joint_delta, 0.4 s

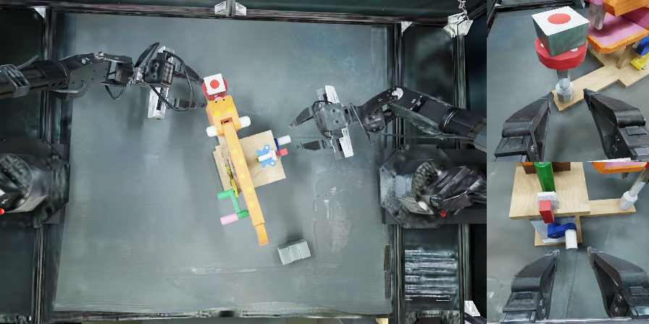R joints -46 -8 55 -101 -46 59, 110 -150 102, -23 75 -62, 96 27 -3, 36. L joints 47 18 38 -106 49 144, 206 62 69, -12 -90 -43, -99 14 0, 40. Camera 10 10 846, 5 -6 -100, 1 -100 6

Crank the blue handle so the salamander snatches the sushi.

R526525494535517471499 L480520474477488508501
